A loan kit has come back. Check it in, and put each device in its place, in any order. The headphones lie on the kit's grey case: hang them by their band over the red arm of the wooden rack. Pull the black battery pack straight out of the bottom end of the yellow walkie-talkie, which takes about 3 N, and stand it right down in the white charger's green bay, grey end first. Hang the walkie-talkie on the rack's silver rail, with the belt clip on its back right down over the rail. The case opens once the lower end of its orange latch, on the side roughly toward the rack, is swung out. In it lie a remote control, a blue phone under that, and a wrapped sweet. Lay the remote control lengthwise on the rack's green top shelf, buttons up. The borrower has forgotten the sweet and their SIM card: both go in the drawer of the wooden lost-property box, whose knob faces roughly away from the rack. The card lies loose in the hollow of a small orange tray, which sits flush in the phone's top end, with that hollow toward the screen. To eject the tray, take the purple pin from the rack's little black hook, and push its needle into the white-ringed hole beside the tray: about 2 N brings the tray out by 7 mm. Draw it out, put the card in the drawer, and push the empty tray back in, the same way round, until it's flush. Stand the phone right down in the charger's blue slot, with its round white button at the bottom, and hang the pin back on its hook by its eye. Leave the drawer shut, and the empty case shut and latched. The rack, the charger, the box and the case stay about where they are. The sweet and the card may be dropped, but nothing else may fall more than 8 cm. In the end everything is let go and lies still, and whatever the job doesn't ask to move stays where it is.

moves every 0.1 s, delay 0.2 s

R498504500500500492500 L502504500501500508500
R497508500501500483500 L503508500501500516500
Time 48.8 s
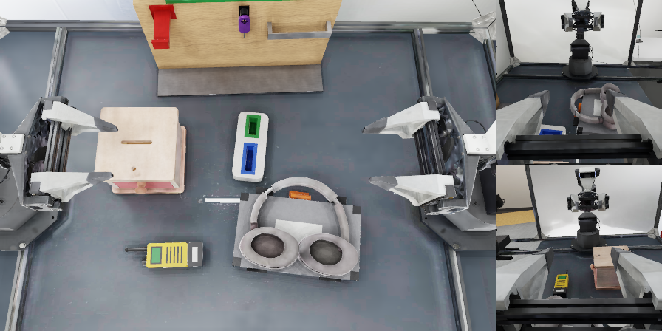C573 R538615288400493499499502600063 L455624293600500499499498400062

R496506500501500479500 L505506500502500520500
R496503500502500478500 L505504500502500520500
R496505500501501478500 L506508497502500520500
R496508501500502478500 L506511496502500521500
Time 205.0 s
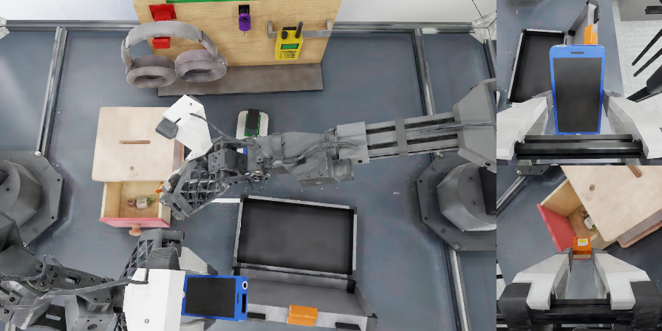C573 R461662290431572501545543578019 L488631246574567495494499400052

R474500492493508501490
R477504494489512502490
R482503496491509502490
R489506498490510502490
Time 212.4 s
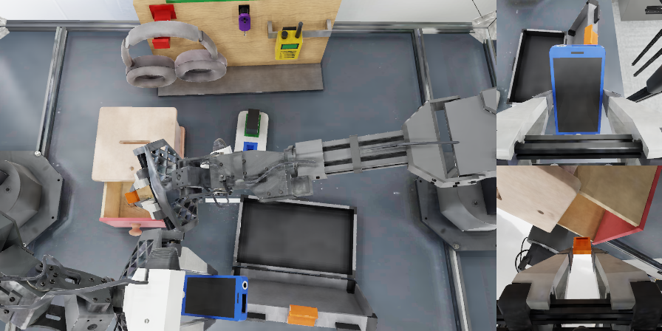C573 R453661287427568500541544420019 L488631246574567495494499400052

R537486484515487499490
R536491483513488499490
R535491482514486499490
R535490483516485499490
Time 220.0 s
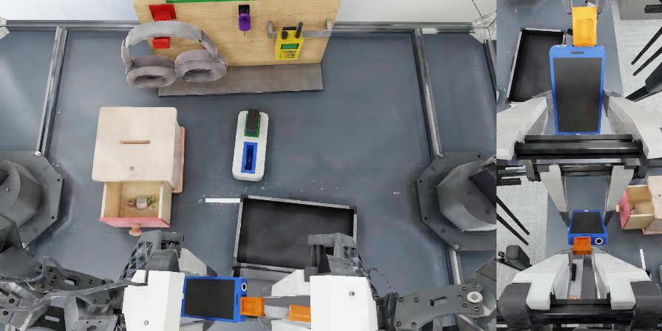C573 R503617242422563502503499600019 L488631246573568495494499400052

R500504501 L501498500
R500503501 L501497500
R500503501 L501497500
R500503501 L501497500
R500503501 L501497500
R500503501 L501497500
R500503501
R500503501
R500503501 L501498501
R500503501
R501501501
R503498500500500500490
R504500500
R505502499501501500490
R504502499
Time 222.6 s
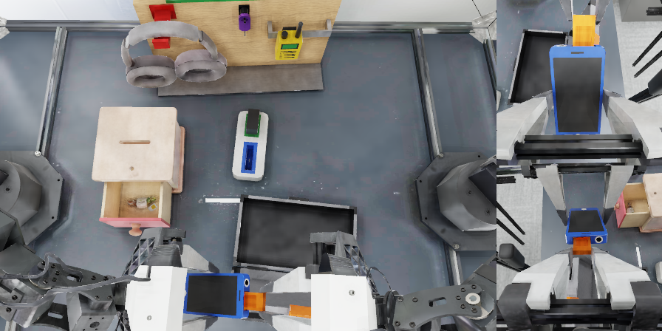C573 R503618243422563505504498600019 L488631247574567496495499400052

R501499498 L499501498
R501499498 L499501498
R501499498
R501499498
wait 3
R498500503 L501500503
R496498506 L502501505
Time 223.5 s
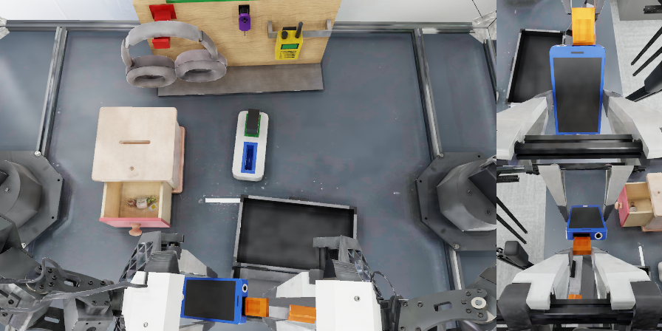C573 R505619241423564503503499600019 L487631245574567494493499400052

R497498505 L502501505
R497498505 L502501505
R497499504 L502500505
R498499503 L502499504
L501500502
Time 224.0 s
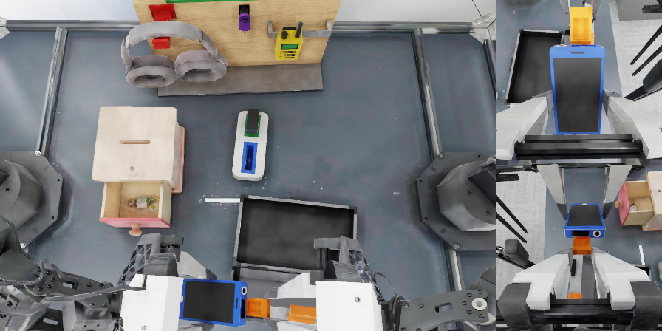C573 R504618242423563504504498600019 L488631245574567495494499400052

L501501503
L501500502
R501498500 L501500502
R502496499 L501500502
R503495499499500501490 L501500502
R504493497
R502495497
R501497497 L499501498
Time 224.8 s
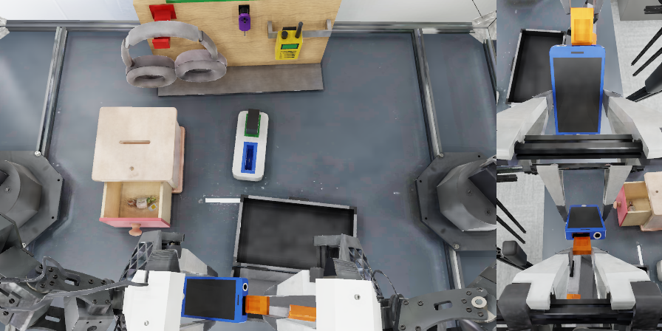C573 R504618243422563505504498600019 L488631246574567495495499400052

R499498497 L498500497
R498499497 L498500497
R499499497 L498500497
R500499497 L498500497
R500500496 L499500498
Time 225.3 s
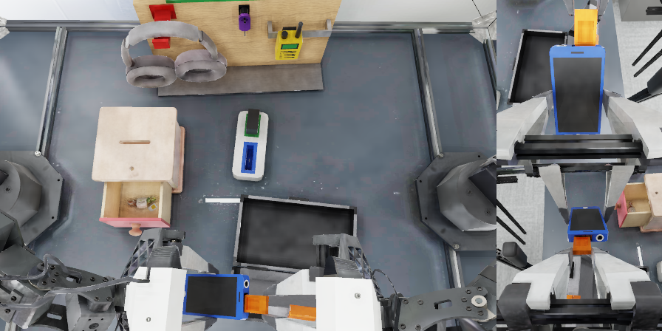C573 R504618243422562504504498600019 L488631246574567496495499400052

R500500497
R500499497
R500499497
R500499497
R500499497
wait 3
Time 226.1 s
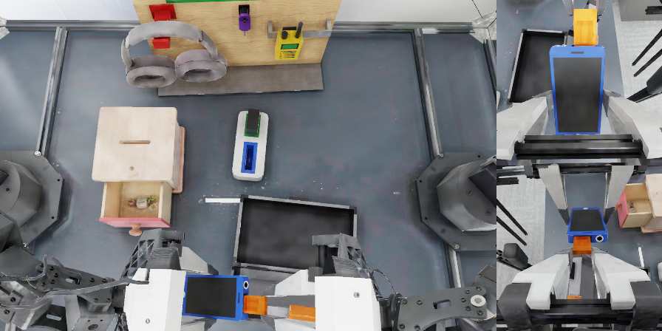C573 R503618243422562504504499600019 L488631246574567495495499400052

hold
R500501500
R500502502
R498503502
R497505502
R497505502
R498505503
R499504503 L501500502
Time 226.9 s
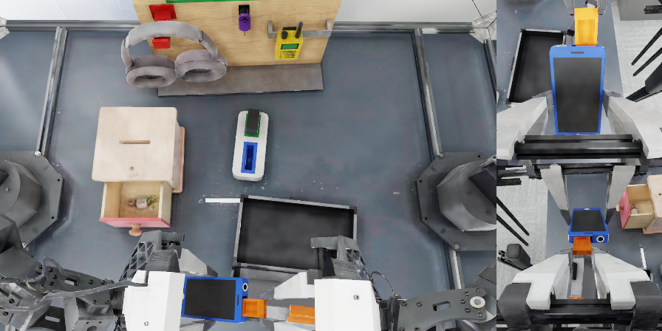C573 R503618242422562503503499600019 L488631245574568495494499400052

R499504503 L501500502
R499504503 L501500502
R499504503 L501500502
R499504503 L501500502
R499503503
R499503503
R500502502
hold
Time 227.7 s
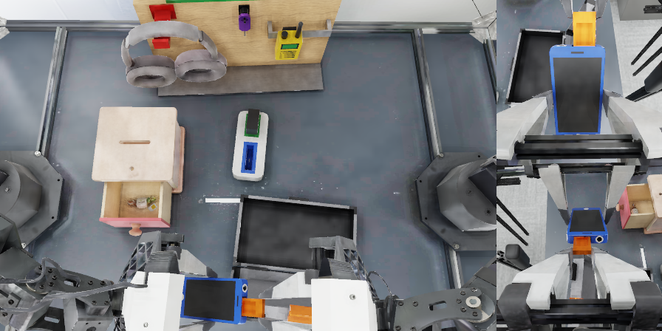C573 R503619242422562503504499600019 L488631246574567495494499400052

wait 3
R498501500
R496503501
R494505501
R493507500
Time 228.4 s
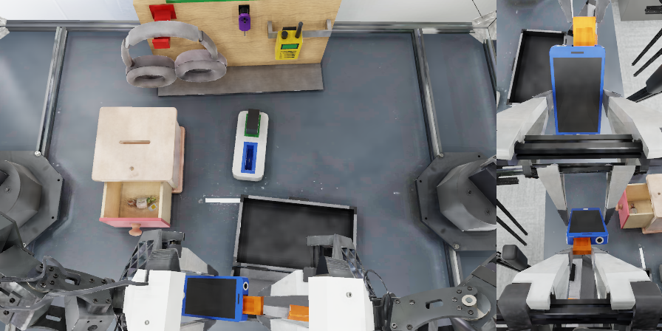C573 R502619242422562504504499600019 L488631246574567495494499400052

R493506500
R493507501
R495505500
R497503500
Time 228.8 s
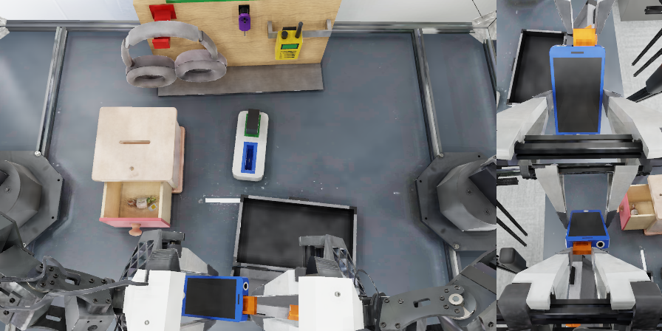C573 R500621243422562503504499600019 L488631246574567495494499400052

R499502500
hold
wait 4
R499501500500500500514
R500500500500499500508
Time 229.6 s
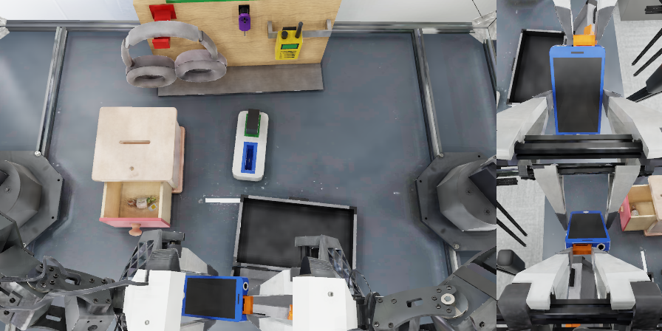C573 R499621243422562504504499600019 L488631246574567495494499400052

R504497500500500499505
R508492500
R507491499
R505490498
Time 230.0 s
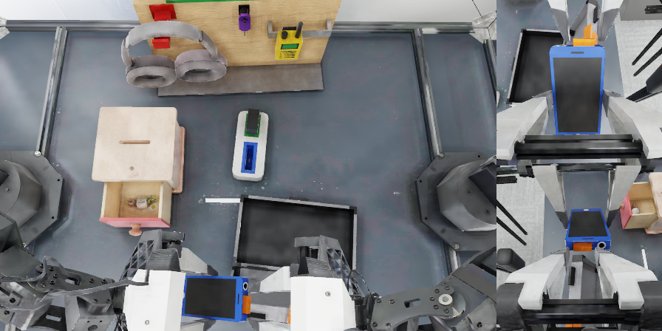C573 R500623243423564505505499600027 L488631246574567495494499400052

R503489498
R503488498
R503488498
R503488498
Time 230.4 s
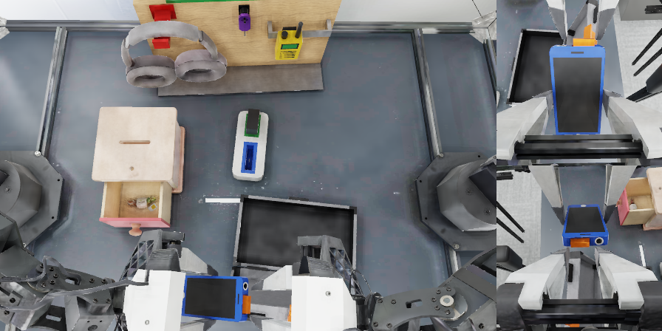C573 R501623243424565505505498600027 L488631246574567495494499400052

R502491498
R501495499
R500497499
hold
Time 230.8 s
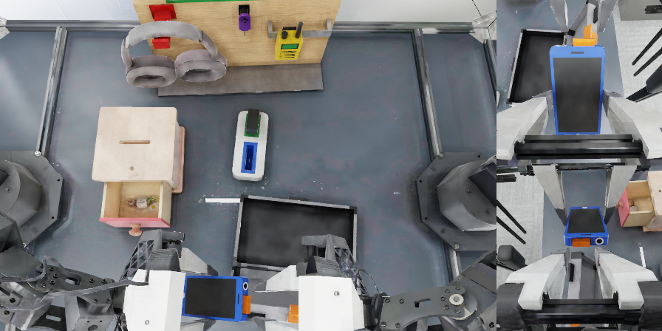C573 R501621243423563504504499600027 L488631246574567495494499400052

hold
R500500500500500500485
R500500500501500500485
R497501501501500500491
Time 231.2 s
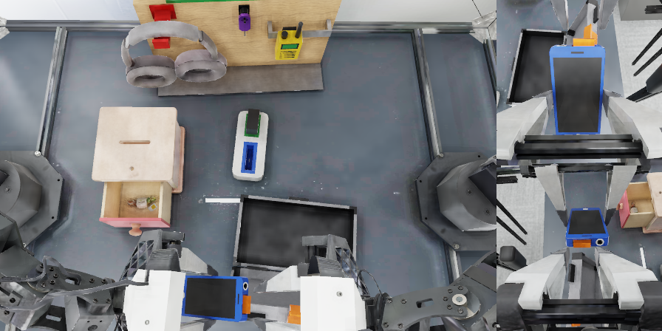C573 R501620243422563504504499600017 L488631246574567495494499400052

R495504500
R494506501
R492508502
R491511501
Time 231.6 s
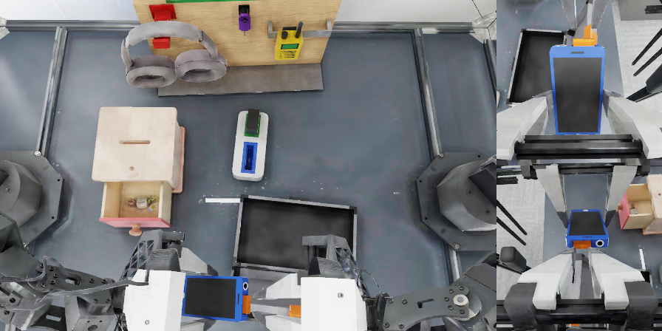C573 R501619242422562503503499600013 L488631246574567495494499400052

R490512503
R492510503
R494507503
R496507503
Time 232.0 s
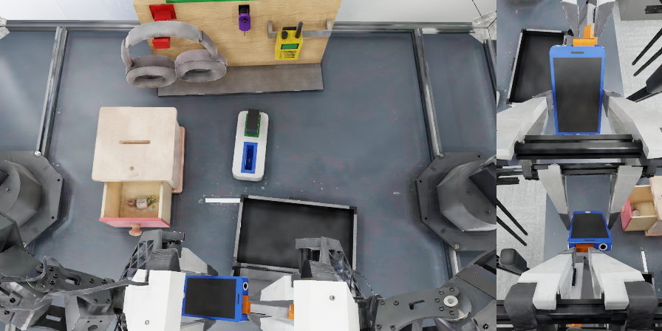C573 R499621242422562503503499600013 L488631246574567495494499400052

R496507503
R496507503
R496507503
R497504502
R498502502
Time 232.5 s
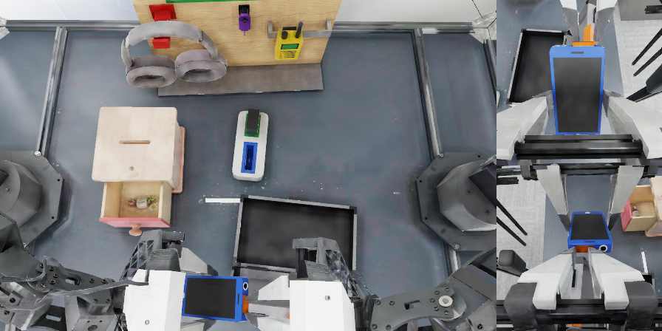C573 R499622242422563504503498600013 L488631246574567495494499400052

R499502501
R499502501
R499502502
R499502502
R499502502
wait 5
R502499501
R503498501500501500500
R503497502500501500512
R503497502500501500512
R503497502499501500520
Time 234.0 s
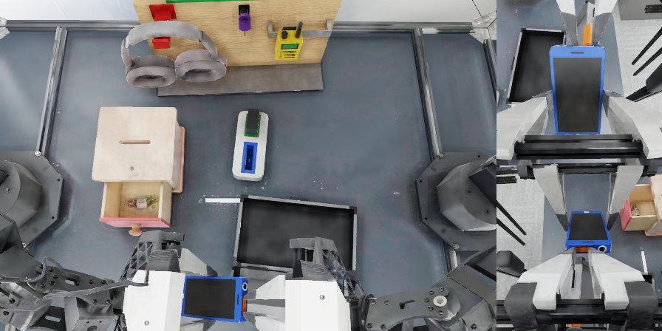C573 R498622243422563504504498600017 L488631246573568495494499400052

R503497500499500500514
R503497499499500501521 L501500503
R504497498499499501515 L502499503
R504498498500499501521 L502499503
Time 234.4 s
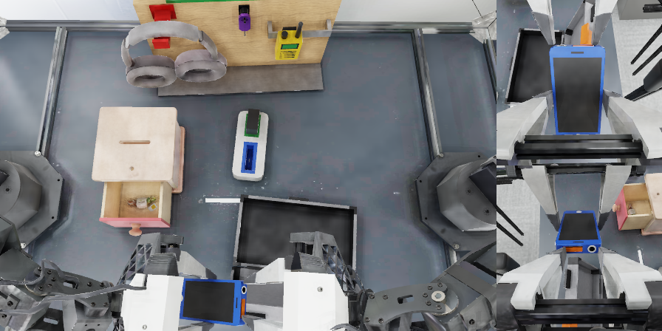C573 R498622244423563506505498600041 L487631245573568494493499400052

R504498498500499500514 L501500503
R504499497500499500508 L501500503
R504498496
R505498495 L497501495
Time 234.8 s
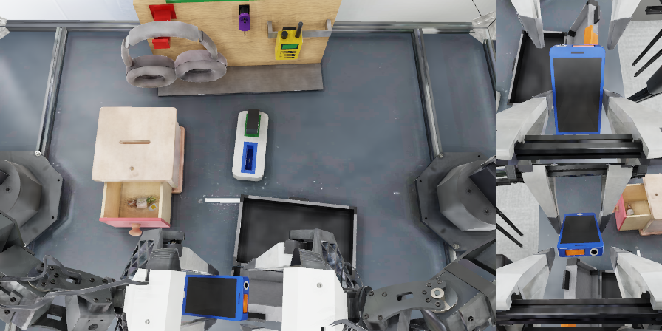C573 R498622245423563506506498600061 L489631247574567496495499400052

R505498495 L497501495
R505498495 L497501495
R504497496 L497501496
R503496496 L498500497
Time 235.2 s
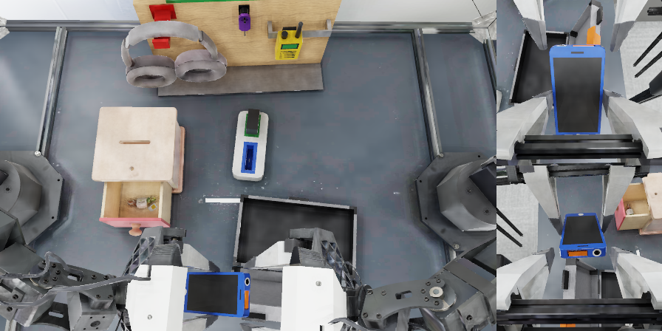C573 R498623245423563506506498600062 L488631247574567496495499400052

R502496498
R501498499
hold
hold
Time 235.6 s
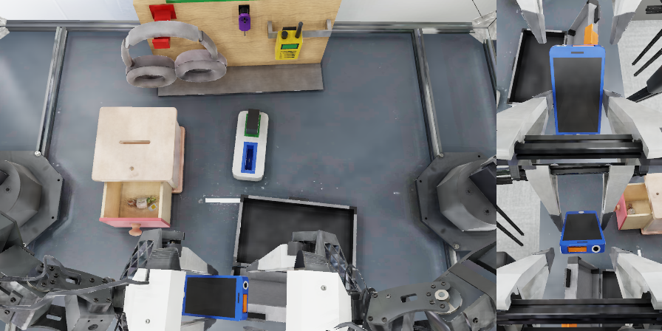C573 R499622244422563505505498600062 L488631246574568495495499400052

hold
R496504500
R492507501499499500500
R489510502
R490511502
R491512503
R491511503
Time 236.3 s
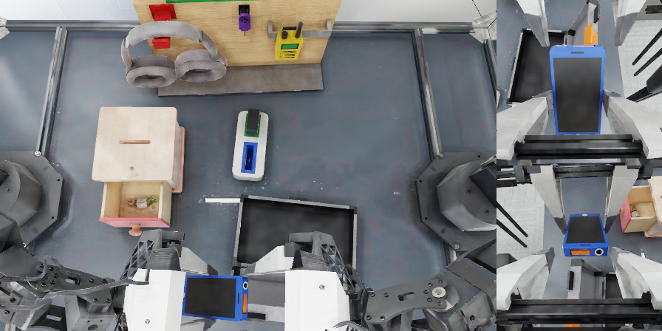C573 R497622244422562503504500600062 L488631246574568495495499400052

R490512503
R489512503
R489512504
R491509503
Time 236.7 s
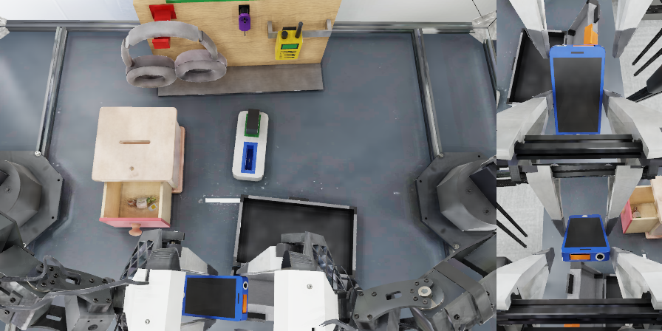C573 R495625243422563503503499600062 L488631246574568495495499400052

R493506503
R495504503
R495503502
R495503502
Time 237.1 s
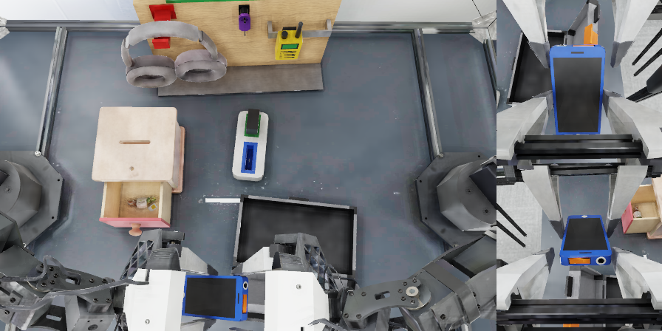C573 R494626244422563503503499600062 L488631246574568495495499400052

R495503503
R496501503
R497499501
R498499500
hold
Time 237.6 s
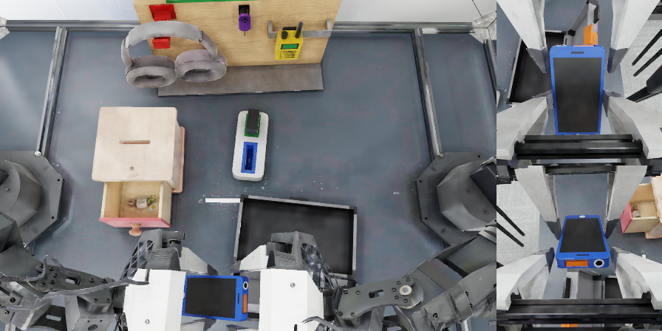C573 R493627244423563504504499600062 L488631246574567495495499400052

hold
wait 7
R501499500500500500475
R501499500500500500475
R501499499500500500485
